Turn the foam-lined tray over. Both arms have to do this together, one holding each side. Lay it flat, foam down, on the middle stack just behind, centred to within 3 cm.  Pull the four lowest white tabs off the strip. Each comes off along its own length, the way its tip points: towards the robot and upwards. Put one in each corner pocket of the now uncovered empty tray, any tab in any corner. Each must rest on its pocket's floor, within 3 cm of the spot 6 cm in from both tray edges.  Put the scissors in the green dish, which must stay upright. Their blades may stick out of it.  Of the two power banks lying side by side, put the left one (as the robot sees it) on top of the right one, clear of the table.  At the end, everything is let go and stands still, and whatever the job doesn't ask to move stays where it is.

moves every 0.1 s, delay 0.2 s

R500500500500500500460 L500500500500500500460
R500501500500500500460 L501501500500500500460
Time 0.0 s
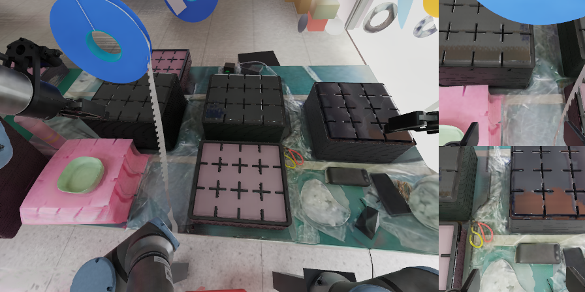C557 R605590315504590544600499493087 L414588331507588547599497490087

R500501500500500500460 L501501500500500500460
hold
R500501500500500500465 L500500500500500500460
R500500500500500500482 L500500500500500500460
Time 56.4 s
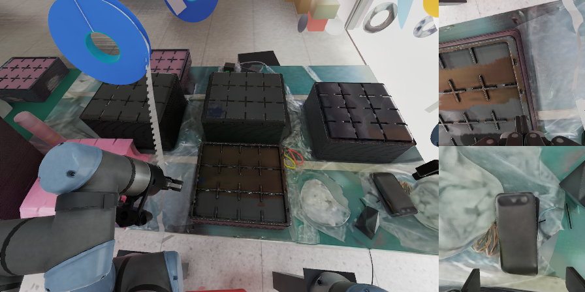C557 R663647307500600500400500492087 L463629298523594526405515528001

L495499520486488508498
L495502529483486511498
L498506538482483515498
L502512547482482519498
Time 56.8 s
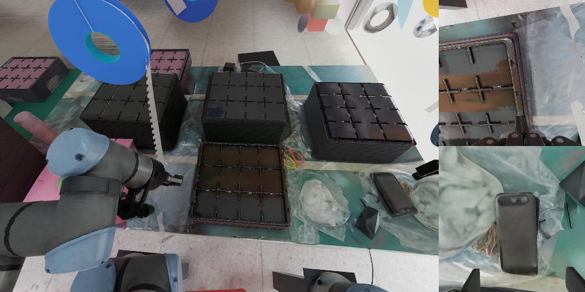C557 R663647307500600500400500492087 L461630300518596520403514521001

L508520555483481523498
L516528562486480526498
L525537566489481529498
L534546567493482530498
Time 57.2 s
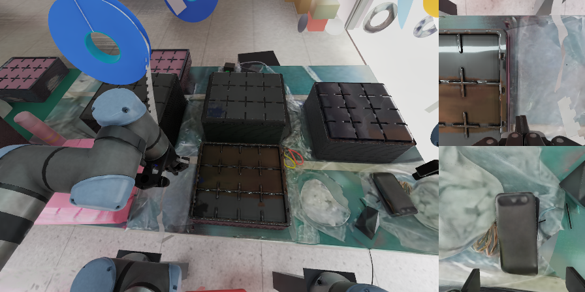C557 R663647307500600500400500492087 L461633312500600504400500503001

L542554566497484531498
L548560561501486530498
L551563554505488529498
L552563546507491526498
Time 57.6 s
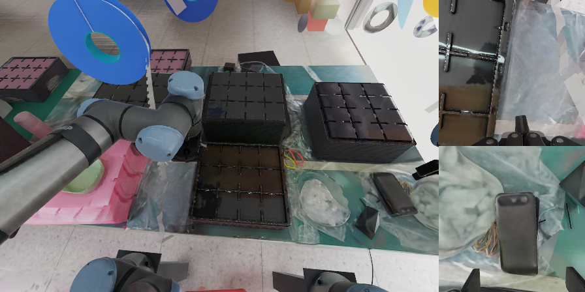C557 R663647307500600500400500492087 L467642326478597496403478490001

L549559537508493523498
L542551528508495519498
L533539520507497514498
L522525512505498509498
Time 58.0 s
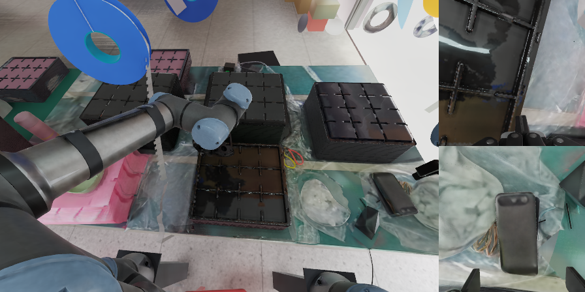C557 R663647307500600500400500492087 L479657338457590496412457481001

L514514507503499505498
L508507504
L505503502
L503501501
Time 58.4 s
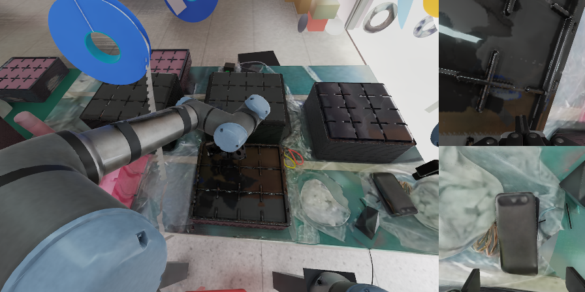C557 R663647307500600500400500492087 L484664342449586499417450477001

L502501500
L502500500
hold
hold
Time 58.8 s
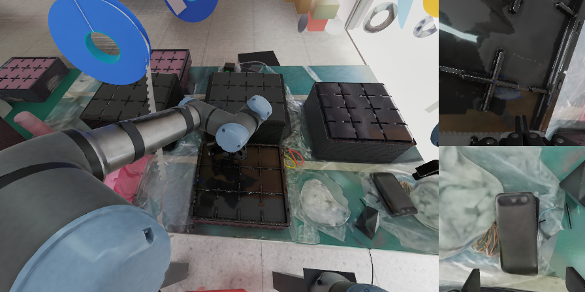C557 R663647307500600500400500492087 L485665342448586499417449477001

hold
hold
hold
L499500500500500500525
L499500500500500500525
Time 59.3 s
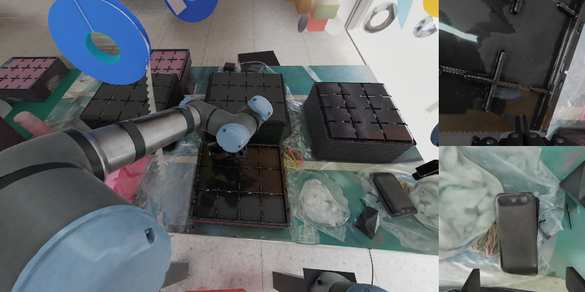C557 R663647307500600500400500492087 L486665342448585499417449477001

L499500500500500500525
L500500500500500500525
L500500500500500500515
hold
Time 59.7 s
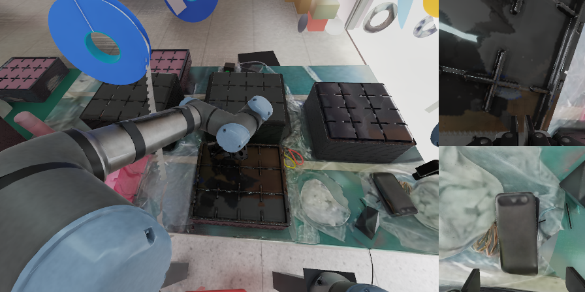C557 R663647307500600500400500492087 L485665342448585499417449477018

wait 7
L499491498
L497482495
L492472484502505494500
L487465473503510488500
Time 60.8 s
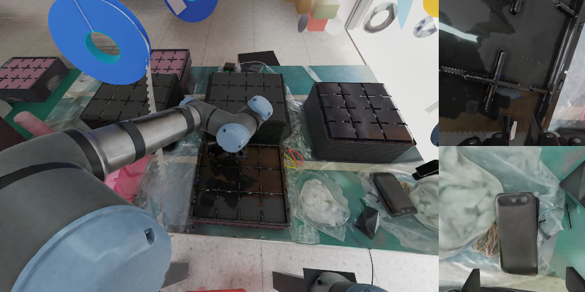C557 R663647307500600500400500492087 L485664342448585499417449477026

L483462462505515482500
L480460456506518478500
L479460453506520476500
L479459451506520475500
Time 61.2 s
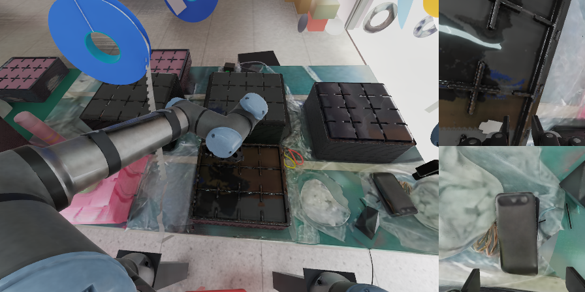C557 R663647307500600500400500492087 L483657336455589504412457481026

L484470462505516481500
L489480474504511487500
L494489485502506493500
L497495493501503497500
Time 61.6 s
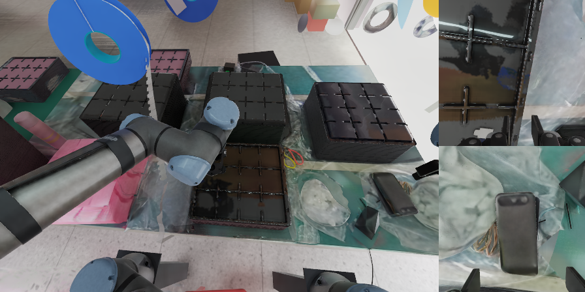C557 R663647307500600500400500492087 L478646325477596515403477495026

L499498497
hold
hold
hold
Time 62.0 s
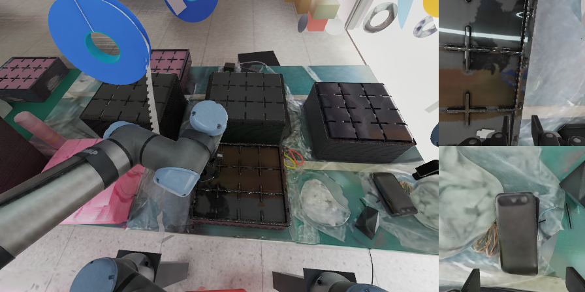C557 R663647307500600500400500492087 L477645323480596517402480497026

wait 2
L498500500
L491500499498501499500
L481499498497502497500
L469499496495503495500
L459499494493505493500
L450499491493506490500
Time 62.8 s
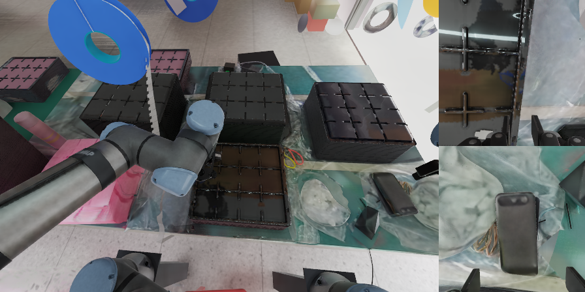C557 R663647307500600500400500492087 L475645323481597516402481499026

L445500487493507488500
L442500484494508486500
L443501482496509484500
L446502480499510483500
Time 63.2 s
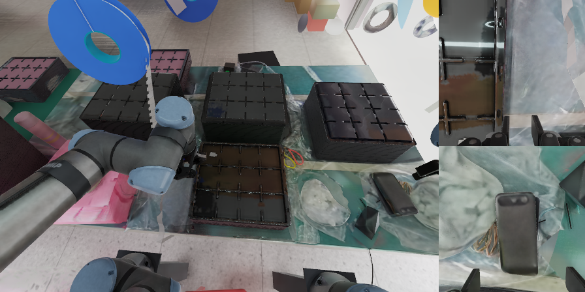C557 R663647307500600500400500492087 L462645320490599510401490505026

L450503480502511483500
L456504482505511483500
L462505484508510484500
L467506488511510486500
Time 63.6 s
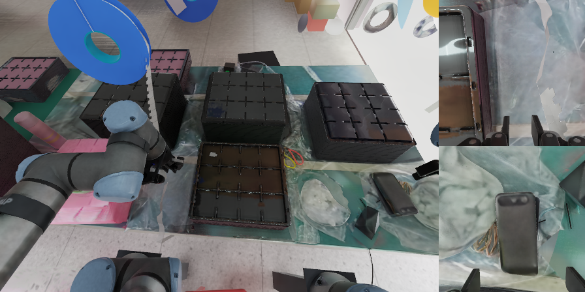C557 R663647307500600500400500492087 L450645316503600509401502512026

L472506491513509488500
L477506495513508490500
L481505497513506493500
L485504499511505495500
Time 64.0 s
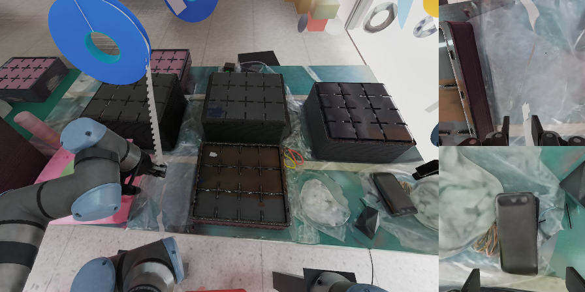C557 R663647307500600500400500492087 L442646313517597516403513521026

L489503500509503497500
L493502500506502498500
L496502500503501499500
L498501500
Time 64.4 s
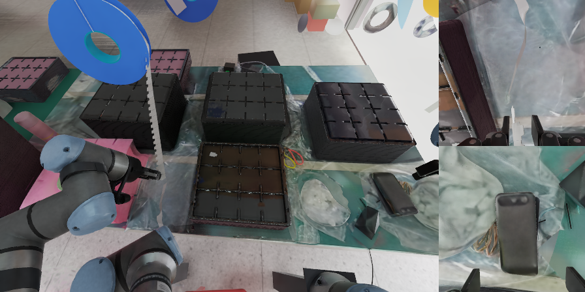C557 R663647307500600500400500492087 L438647312522594525405515527026

hold
hold
hold
hold
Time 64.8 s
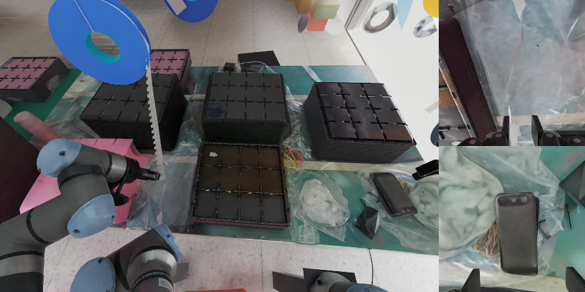C557 R663647307500600500400500492087 L437647312523594527405515528026

L500506502500500500495
L500511505500500500495
L499516507500500500495
L499520509
L499519508
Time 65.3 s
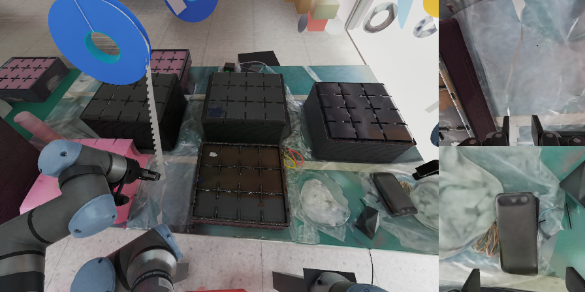C557 R663647307500600500400500492087 L437648313523594527405515528025

L500518507500500500492
L501515506500500500492
L501511504500500500478
L501507502500500500478
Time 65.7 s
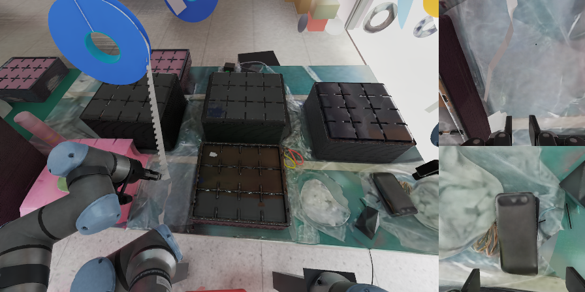C557 R663647307500600500400500492087 L437653315523594527405515528021

L501504501500500500483
L501502501500500500486
L501501501500500500495
hold
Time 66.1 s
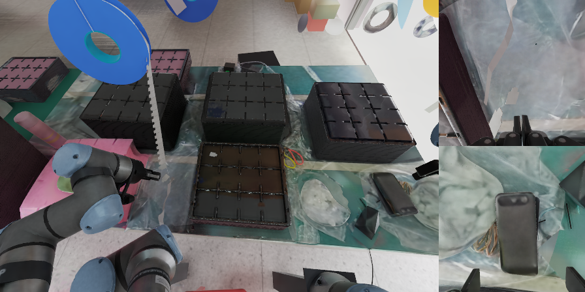C557 R663647307500600500400500492087 L437655315523594527405516528002

hold
hold
hold
hold
